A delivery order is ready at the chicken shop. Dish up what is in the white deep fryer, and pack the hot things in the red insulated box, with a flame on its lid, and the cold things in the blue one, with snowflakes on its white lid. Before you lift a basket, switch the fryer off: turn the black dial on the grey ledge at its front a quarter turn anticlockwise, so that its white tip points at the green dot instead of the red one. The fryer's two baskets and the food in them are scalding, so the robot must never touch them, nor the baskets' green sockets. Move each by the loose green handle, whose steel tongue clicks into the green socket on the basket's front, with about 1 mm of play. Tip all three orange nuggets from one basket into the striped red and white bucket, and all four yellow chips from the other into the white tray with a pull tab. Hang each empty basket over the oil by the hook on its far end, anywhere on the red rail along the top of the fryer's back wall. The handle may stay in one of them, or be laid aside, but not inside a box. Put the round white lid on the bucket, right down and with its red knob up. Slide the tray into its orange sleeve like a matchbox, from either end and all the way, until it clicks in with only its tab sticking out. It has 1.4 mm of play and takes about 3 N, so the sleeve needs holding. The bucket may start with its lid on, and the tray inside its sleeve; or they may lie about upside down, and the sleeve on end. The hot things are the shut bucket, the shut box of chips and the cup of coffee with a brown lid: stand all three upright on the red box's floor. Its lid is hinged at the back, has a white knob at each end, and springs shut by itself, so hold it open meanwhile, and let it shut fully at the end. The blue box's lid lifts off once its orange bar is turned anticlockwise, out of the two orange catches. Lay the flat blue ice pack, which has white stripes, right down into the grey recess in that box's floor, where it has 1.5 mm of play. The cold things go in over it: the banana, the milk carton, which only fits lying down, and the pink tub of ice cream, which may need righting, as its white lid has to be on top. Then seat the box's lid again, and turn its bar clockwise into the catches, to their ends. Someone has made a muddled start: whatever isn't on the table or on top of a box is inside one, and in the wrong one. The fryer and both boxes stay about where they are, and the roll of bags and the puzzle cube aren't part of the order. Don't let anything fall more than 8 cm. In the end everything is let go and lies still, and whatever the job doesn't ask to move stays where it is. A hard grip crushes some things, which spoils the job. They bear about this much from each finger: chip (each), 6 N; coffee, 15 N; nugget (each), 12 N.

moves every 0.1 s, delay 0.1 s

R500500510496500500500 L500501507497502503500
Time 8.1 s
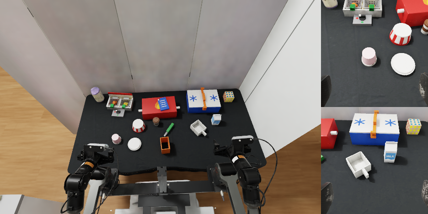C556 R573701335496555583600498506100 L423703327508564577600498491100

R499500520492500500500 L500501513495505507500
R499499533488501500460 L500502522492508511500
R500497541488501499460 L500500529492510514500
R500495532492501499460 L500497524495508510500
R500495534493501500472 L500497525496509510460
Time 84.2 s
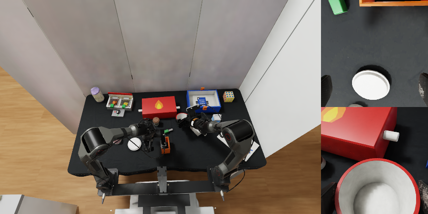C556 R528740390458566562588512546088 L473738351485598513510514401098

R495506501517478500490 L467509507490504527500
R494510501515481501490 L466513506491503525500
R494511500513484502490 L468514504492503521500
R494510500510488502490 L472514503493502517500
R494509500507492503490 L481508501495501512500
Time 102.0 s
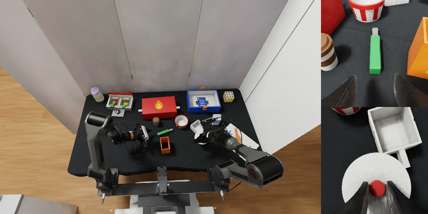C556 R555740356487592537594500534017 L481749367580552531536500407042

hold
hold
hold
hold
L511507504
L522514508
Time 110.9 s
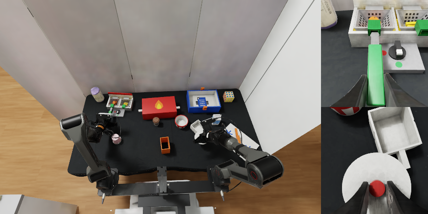C556 R555741357487592538594500535017 L406748398508553585600500491018

L500500504
L500500504
L500500506
L500500507
L500500509
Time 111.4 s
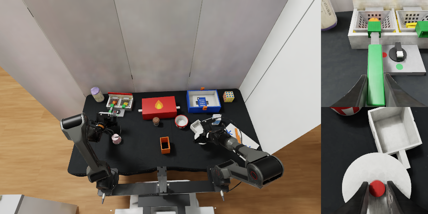C556 R555741357487592538594500535017 L406748400508553584600500491018

L500500510
L500500511
L500501511
L501501511
L500501511
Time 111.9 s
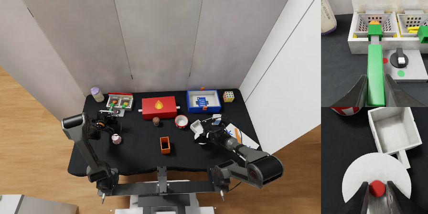C556 R555741357487592538594500535017 L406748403507553585600500491018

L500501511
L500501509
L501501510
L501501511
L500501509
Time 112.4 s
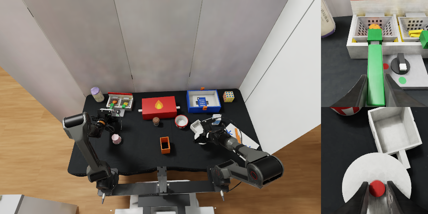C556 R555741357487592538594500535017 L406748406507553584600500491018

L500500508
L500500508
L500500507
L500500506
L499501504
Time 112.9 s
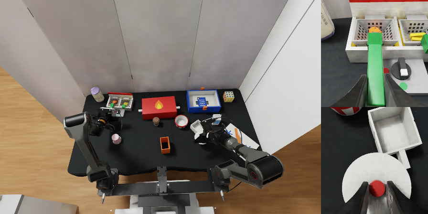C556 R555741357487592538594500535017 L407748408507553584600501491018

L499500504
L499500504
L499500504
L499499504
L499499504
L500500500500500500490
hold
L500500499
L500500498
L500499498
L500500498
L499501496503500499490
L499501495507500499490
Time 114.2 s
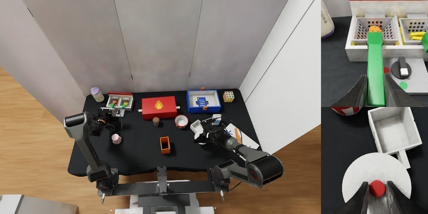C556 R555741357487592538594500535017 L407749408508553584600500491018

L500495495507500499490
L500489495506500500490
L500483496503500500490
L499476497
L499472498
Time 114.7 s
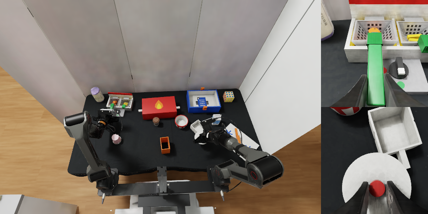C556 R555741357487592538594500535017 L407746407508549587600499492018

L500472498
L501481497
L501489497
L501494497
L501495498
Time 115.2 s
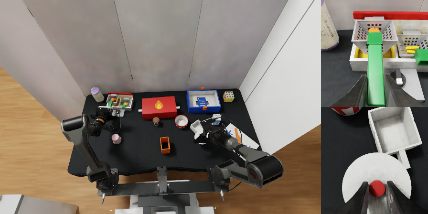C556 R555741357487592538594500535017 L407741407508549587600499492018

L501495498
L501497499
hold
hold
hold
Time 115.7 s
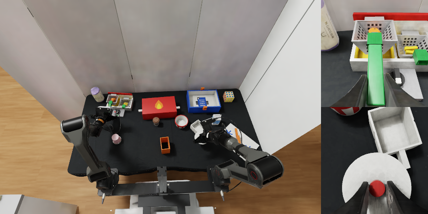C556 R555741357487592538594500535017 L407740406508548587600499491018

hold
L512491494503502500490
L524484488506504500490
L522485489506504500490
L528485491506505501490
L532485491505505501490
L537485490505506502490
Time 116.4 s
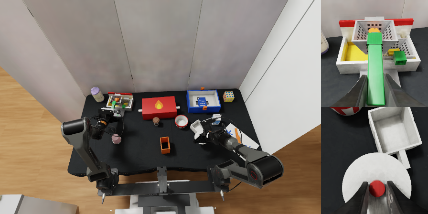C556 R555741357487592538594500535017 L417735402514543589599500485018

L528488493504505501490
L528490493503505501490
L533491493502506501490
L540491491501508501490
L530494493500506501490
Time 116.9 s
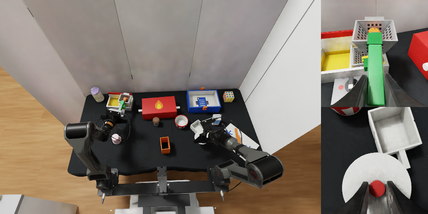C556 R555741357487592538594500535017 L432730398523540589597502474018

L529497493499506501490
L533498492498507502490
L539498490498509502490
L530499493499507502490
L530498494499507501490
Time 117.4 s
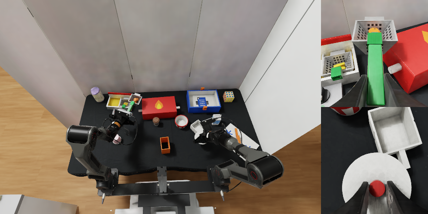C556 R555741357487592538594500535017 L446728395533540585593504462018

L534497494499507501490
L540495493499508502490
L531495496499506502490
L531495496499506502490
L535495495499507502490
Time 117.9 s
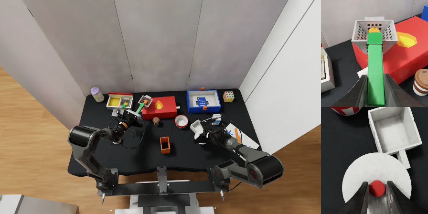C556 R555741357487592538594500535017 L458727392541542581588505453018

L541495493499509502490
L531495496500507502490
L532496495500507502490
L536496494500508503490
L542496493500510504490
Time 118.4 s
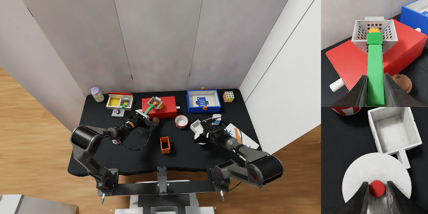C556 R555741357487592538594500535017 L474725389550544575581507442018

L533498495499508504490
L533501495500508506490
L534504494500509508490
L535504494501510509490
L526504495500507507490
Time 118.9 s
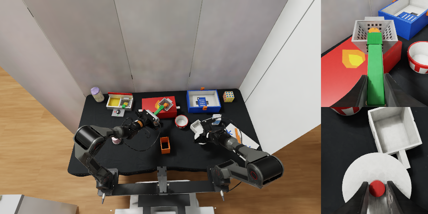C556 R555741357487592538594500535017 L487723387556546569572513432018

L522505497501507508490
L519507498502507509490
L519507499502508510490
L517506499502507508490
L514506500502507509490
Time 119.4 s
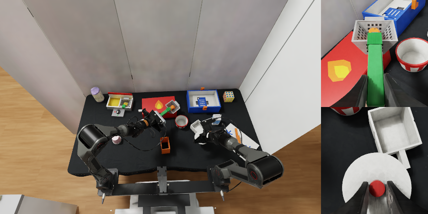C556 R555741357487592538594500535017 L495724386558550564562523425018

L513506500504508510490
L513507500504508510490
L512507499504508509490
L511506500505509510490
L510506501506510512490
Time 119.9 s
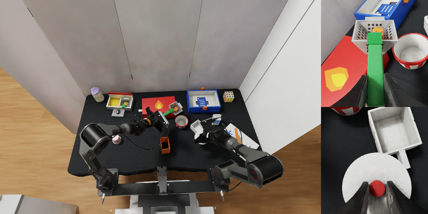C556 R555741357487592538594500535017 L498725386558553562552534422018

L508505501505507509490
L506505501502504505490
L504505500500502503490
L504504500
L504503500
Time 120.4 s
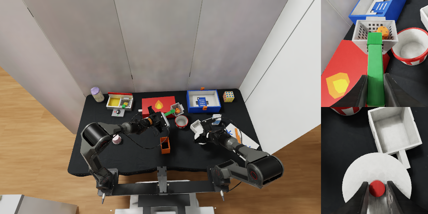C556 R555741357487592538594500535017 L499726386558554560543542420018

L504503500
L503502500
L502502499
hold
hold
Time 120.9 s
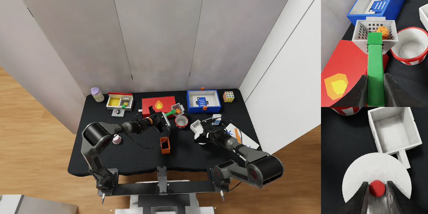C556 R555741357487592538594500535017 L500726386558556559542542420018

hold
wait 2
L501500502503502502490
L501500503506505505490
L502500504510509509490
L502500506513511511490
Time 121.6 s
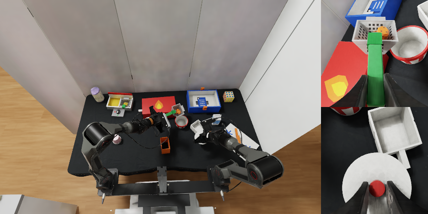C556 R555741357487592538594500535017 L501727386558556559538546420018

L502499507516513512490
L501499507517514512490
L501498508517514511490
L502496509518514510490
L503495509518514508490
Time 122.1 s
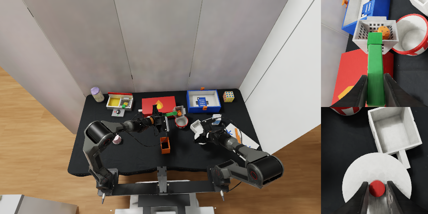C556 R555741357487592538594500535017 L502728388560555558512565425018

L503496508519515508490
L503496507519515507490
L503496506519516507490
L504497506519515506490
L504497505518516506490
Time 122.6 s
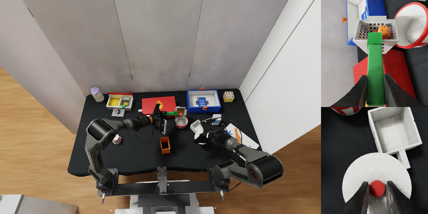C556 R555741357487592538594500535017 L503728391566550557488581443018

L504497505518515505490
L503497505517515504490
L503497503516514503490
L502498503515513502490
L502498502514512502490
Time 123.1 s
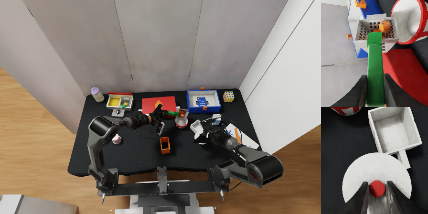C556 R555741357487592538594500535017 L504728393574543551469590469018

L502498502513511501490
L502498502512511501490
L502498502512511501490
L501499501512511501490
L501499501512511501490
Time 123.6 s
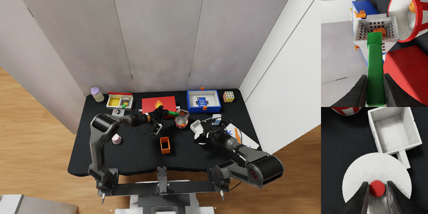C556 R555741357487592538594500535017 L505729394580538546463592488018

L501499500512511500490
L501498500511512500490
L500498500511512500490
L500498500511511500490
L499499499507507500490
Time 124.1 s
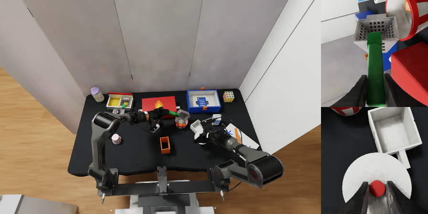C556 R555741357487592538594500535017 L506728394587533538460591512018

L499499499503504499490
hold
hold
hold
hold
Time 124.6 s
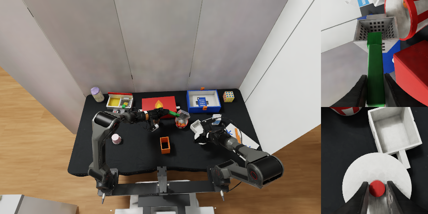C556 R555741357487592538594500535017 L506728394588532536461591516018

hold
hold
hold
hold
hold
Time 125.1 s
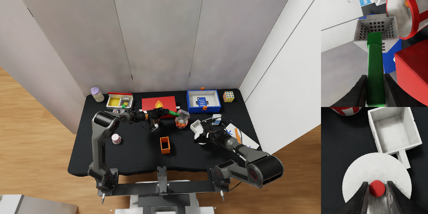C556 R555741357487592538594500535017 L506728394588531536462591516018

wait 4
L499489499
L498476499499499500490
R492497510499498500490 L487472501493495499490
R484494521499496501490 L477473503488490497490
R477491531500495501490 L471483505485488497490
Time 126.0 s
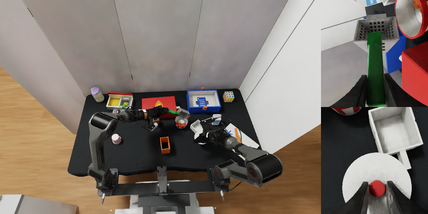C556 R554741358487592536593499535017 L504722394588531536464593510018

R473489535500494501490 L471492505485488497490
R474491532500495500490 L474496505487489498490
R474492532500495500490 L475498504488489498490
R474494532500495500490 L475498504488489497490
R476494531500495500490 L475499504489489497490
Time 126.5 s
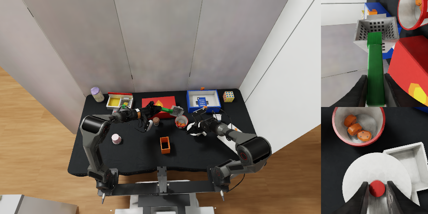C556 R542738373483592535590500543018 L492719394584534543470594484018

R475496532501495500490 L474499504488488496490
R473499533501495500490 L474499504488488496490
R474500531501495500490 L475499504489488496490
R475507530501495499490 L472501505488487495490
R476513529501495499490 L468502505486485494490
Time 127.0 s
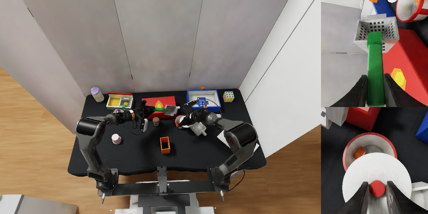C556 R532739386482592535588499548018 L482720395579536549480591464018

R483511520501497500490 L475501505490488495490
R490503512502498500490 L474500505490487494490
R495497507503498501490 L470500505488485493490
R496495505 L466501505486482491490
R496495505 L463501506486481490490
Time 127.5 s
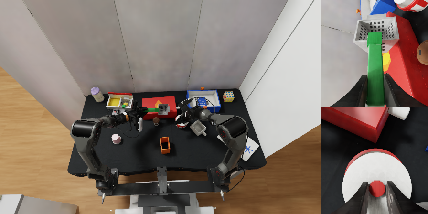C556 R528743389482593533586499551018 L472723395573539555495585447018

R497496504 L463501505487481489490
R498496503 L463501505487481489490
R498497502 L464500504488481488490
R498497502 L465500504488480488490
R499498501 L465499504489480487490
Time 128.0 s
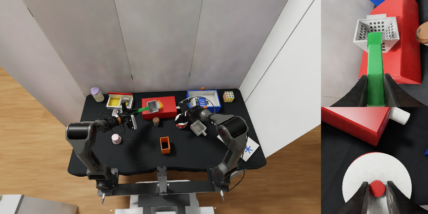C556 R528743390481592535586498552018 L455726395562542566525569432018

L465499504490480487490
L465500504491480487490
L465499504492480487490
L465499504492480486490
L465499504492480486490
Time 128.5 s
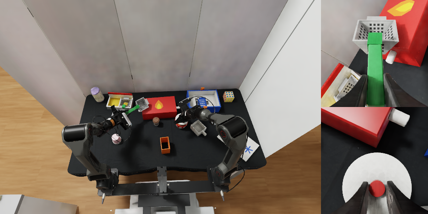C556 R528742390481592535586498551018 L441728396549543575555552434018

L465499504493480486490
L465499504494480486490
L465500504494480486490
L465500505494480486490
L465502505494479486490
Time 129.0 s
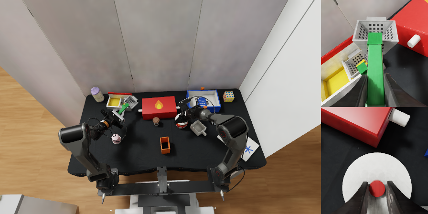C556 R528742390481592535586498552018 L427729396535544583580532449018

L465503505494479486490
L464506506494479487490
L464508506493479486490
L465510509494480487490
L467509512494481488490
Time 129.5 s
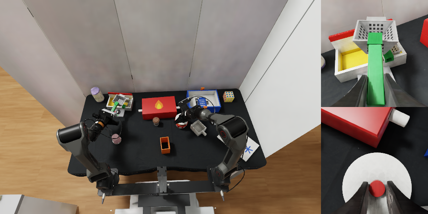C556 R528742391481592535586498552018 L414731398520544587596511473018

L476506511496486492490
L482504514498490494490
L486504515498492496490
L488503516498493497490
L491502514499495499490
